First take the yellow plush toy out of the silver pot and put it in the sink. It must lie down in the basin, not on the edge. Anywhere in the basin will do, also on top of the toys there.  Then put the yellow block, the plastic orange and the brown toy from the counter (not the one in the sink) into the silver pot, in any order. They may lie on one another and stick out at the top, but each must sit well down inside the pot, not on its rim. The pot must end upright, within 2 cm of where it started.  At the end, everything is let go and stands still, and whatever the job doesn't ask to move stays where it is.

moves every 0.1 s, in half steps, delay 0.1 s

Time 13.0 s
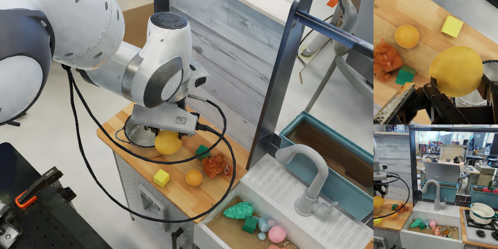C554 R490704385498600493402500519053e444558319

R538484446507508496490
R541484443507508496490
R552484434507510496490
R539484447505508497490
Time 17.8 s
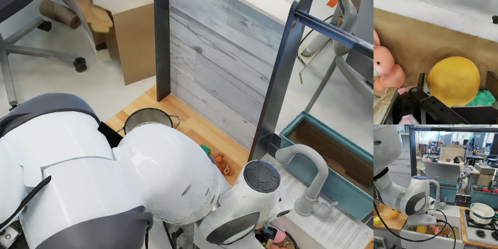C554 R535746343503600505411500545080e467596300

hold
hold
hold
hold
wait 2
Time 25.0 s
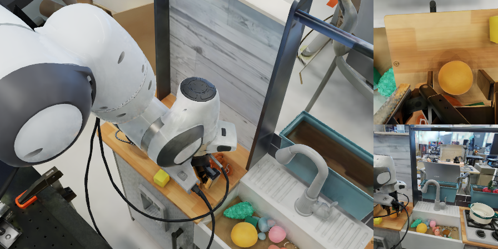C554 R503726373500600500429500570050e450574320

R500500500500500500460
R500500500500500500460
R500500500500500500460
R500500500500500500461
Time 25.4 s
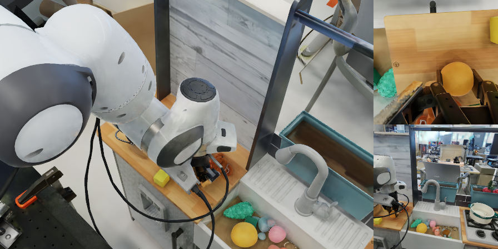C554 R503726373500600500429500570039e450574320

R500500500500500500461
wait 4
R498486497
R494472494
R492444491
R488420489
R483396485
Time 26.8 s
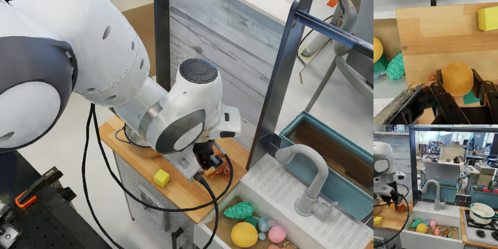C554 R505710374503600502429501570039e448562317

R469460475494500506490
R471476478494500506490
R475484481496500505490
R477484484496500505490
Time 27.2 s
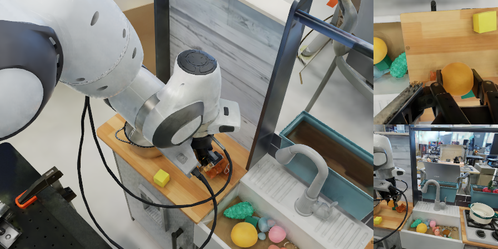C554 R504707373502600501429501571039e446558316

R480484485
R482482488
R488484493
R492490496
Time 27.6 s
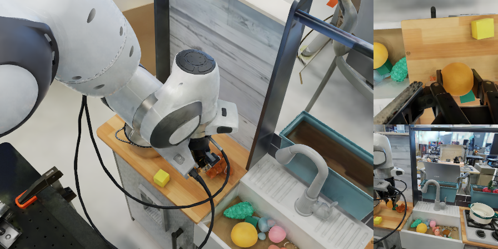C554 R502705371500600500429500571039e446556315

R497498499
hold
R501506502
R503506501
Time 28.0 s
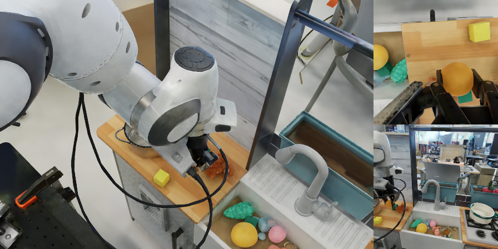C554 R501705371500600499429500571039e445555315

R504504502
R504504502
R502504503
R502504503
R502504503
R504504502
R504504502
R504504502
R504504502
R505504504
R505502504
R504502502
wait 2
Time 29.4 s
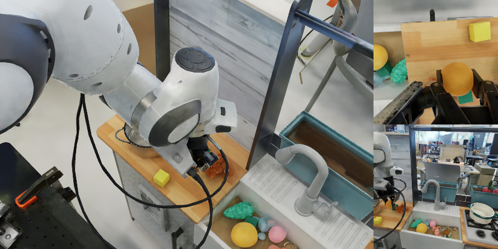C554 R501705371500600500429500571039e445555315

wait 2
R494498506500492500490
R489498512499484498490
R480498523497470499490
R470496530496458501490
R464496536496450501490
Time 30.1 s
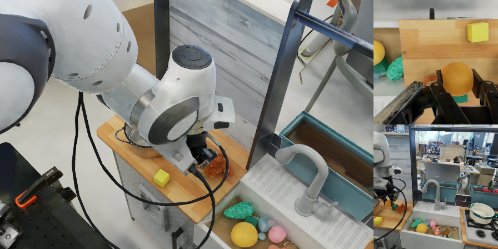C554 R499705374500600500422501563039e445556315

R461496536494446502490
R458496535492446503490
R460496534491446501490
R460496534491446501490
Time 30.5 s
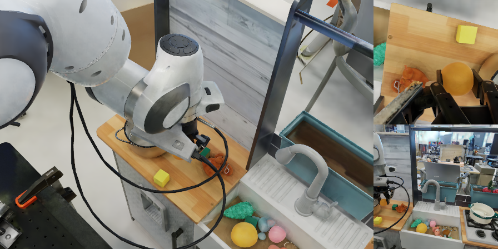C554 R493704380501600498409501541039e444556317

R460498534491444501490
R462498533491444501490
R463498534491444501490
R463496534491444501490
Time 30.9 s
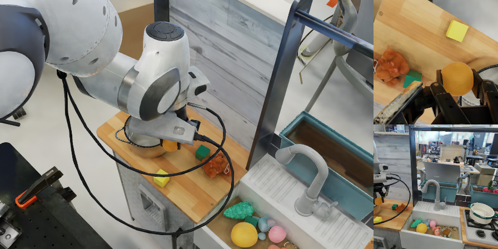C554 R488704385502600496401502515039e442556319

R463496534491444501490
R463496534491446501490
R463498534491446501490
R463502534491446501490
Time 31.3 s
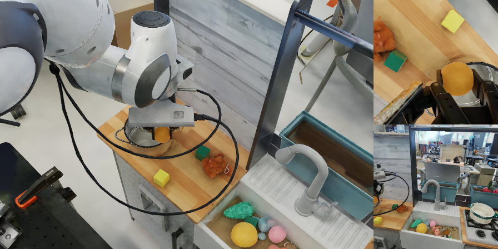C554 R482703391503600494401502489039e441557321

R466506535491446501490
R469524533491452501490
R474540529491456501490
R482558519494468502490
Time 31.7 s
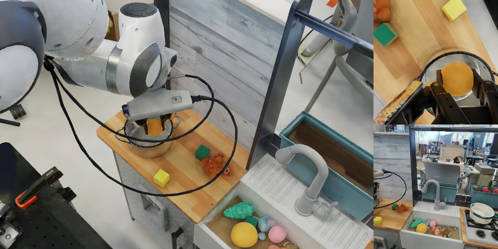C554 R477705396504600492406501466039e440560323

R491566511494478502490
R497560507496488501490
R502550506497492499490
R503540508499492498490
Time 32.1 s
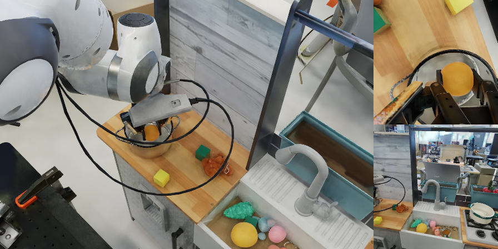C554 R475714397503600491408499460039e441567326

R503532508499492498490
R503526508501494497490
R502524506501494497490
R502522506501494497490
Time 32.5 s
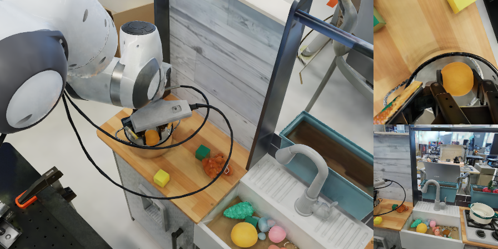C554 R475719397502599490408498460039e442571327

R503522505499494496490
R503522505499494496490
R503516505499494496490
R503510505501494494490
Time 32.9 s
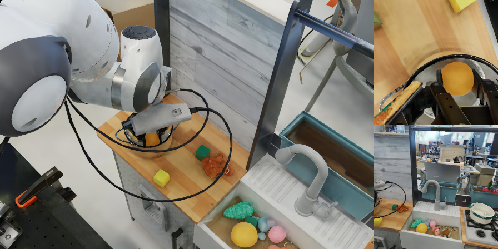C554 R475721397502599490409498460039e442573327

R503506505501494494490
R503502505499494496490
R502502503501496497490
R502500503501496497514
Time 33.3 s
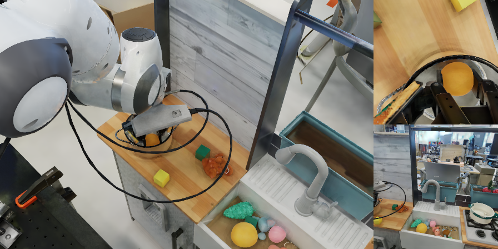C554 R475722397503599490409499459039e442573328

R502502503501496497511
R501502502501496497511
R498500501500498500505
hold
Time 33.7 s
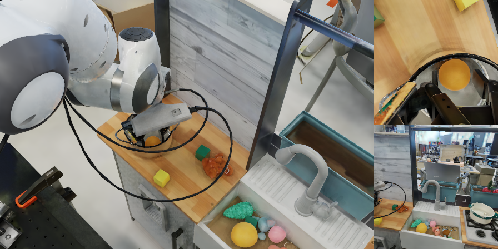C554 R475722397505599490409500458050e441573328

hold
hold
hold
hold
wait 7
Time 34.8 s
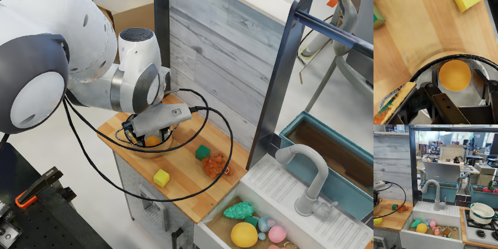C554 R476722397505599490409500457050e441573329

hold
hold
hold
hold
hold
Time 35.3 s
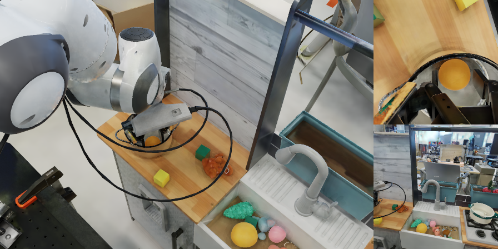C554 R475722397504599491409500458050e441573328

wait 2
R497480499
R493458500
R490430499
R489408498
R506388484501500497508
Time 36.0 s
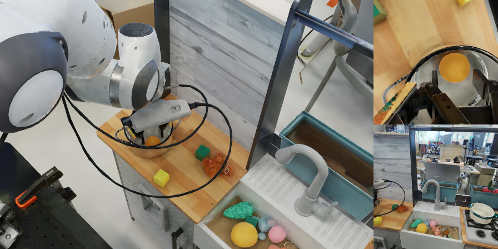C554 R475717400504600492409500458050e441570327

R523378470504500495508
R548410453506502494515
R565446442505502497509
R574480441507502496507
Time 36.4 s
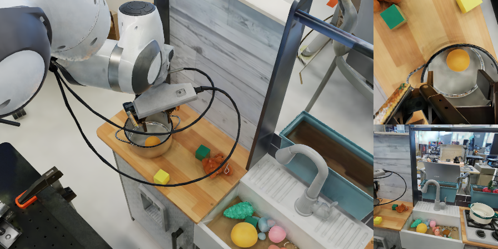C554 R482703397507600494409504458067e441561323

R556498458508500497500
R558508464508500497507
R563512468507500496507
R573514468508500494506
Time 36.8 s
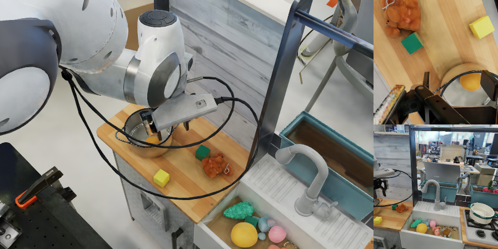C554 R492703390507600497409505459075e446560318

R561516476508500494500
R565518478508500494508
R565518483506500494508
R565518485506500494507
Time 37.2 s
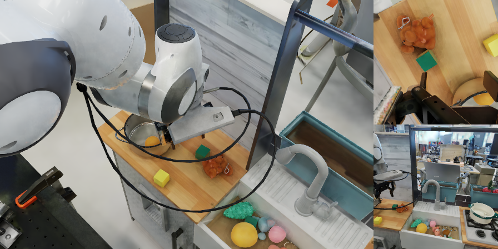C554 R501705385508600500408507460083e449561315

R562516488506500494500
R555516492506500494500
R538512499506498494500
R532512500504498495500
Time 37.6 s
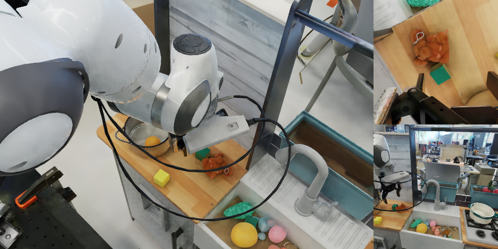C554 R508707382509600502408509461082e452563313

R527510504504498495500
R528508503
R530508502504500495500
R529508500
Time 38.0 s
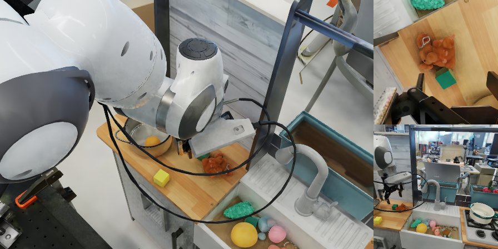C554 R511707382509600503408510461082e453564312

R529510500
R526510499
R521508503
R516506506
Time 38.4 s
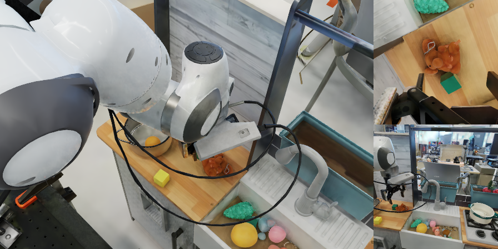C554 R514708380510599503408510461082e454565311

R510506508
R508504509
R508504509
R508504509
R507504507
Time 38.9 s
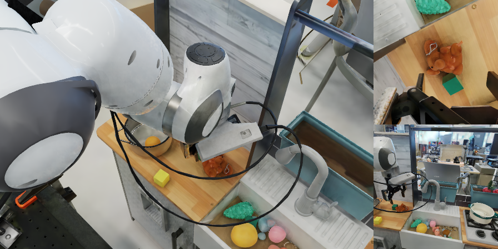C554 R514708381510599504408511461082e455566311

R505504504
R504502502
hold
hold
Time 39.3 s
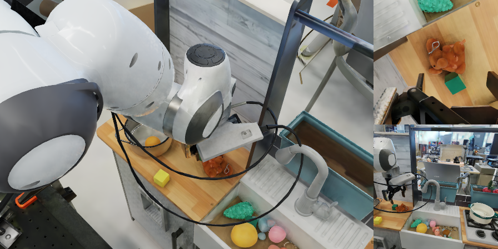C554 R515709382511599505409512461082e455567311

hold
hold
hold
hold
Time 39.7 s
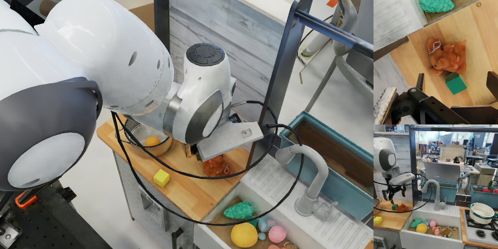C554 R515709382511599504409512461082e455567312

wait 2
R504520499500494500500
R509540503500488500500
R513562506502486499500
R516576506502488499500
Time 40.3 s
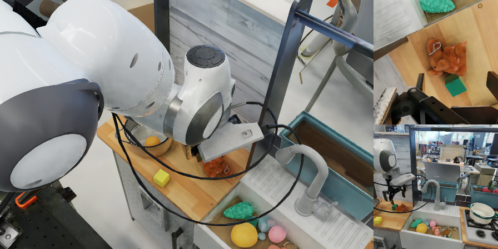C554 R515712382511599504410512458082e455570312

R516580506502492499500
R517578508
R514564507
R511554505
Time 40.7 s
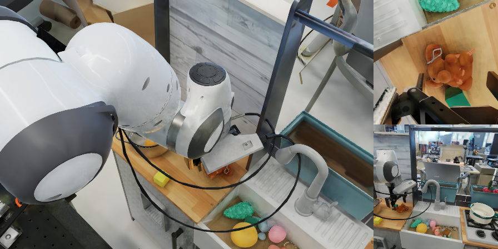C554 R516723381510599505411511455082e457578313

R508534504
R508518504
R508506504
R508502504
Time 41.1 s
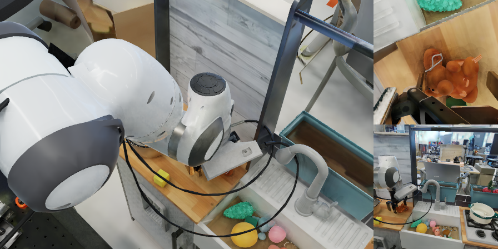C554 R517727382510599506411512455082e458582314

R505500504
hold
R500504500500500500460
R499504498500500500460
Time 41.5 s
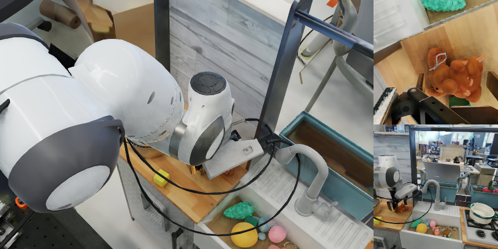C554 R517727382511599506412513454079e458583314

R499502498500500500460
R500500500500500500460
R500500500500502500460
R500500500501502502460
